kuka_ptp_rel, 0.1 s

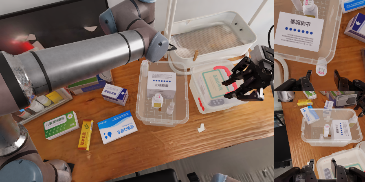R joints 75 -112 117 -87 -66 72, 349 -228 268, -2 42 -91, 100 4 0, 41. L joints 48 -67 90 -112 -90 -53, 554 68 142, 0 0 -100, -21 98 0, 52. Camera 74 6 747, 44 11 -89, 13 -99 -5

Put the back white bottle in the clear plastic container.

R: GRIP(41.7)
L: GRIP(52.1)
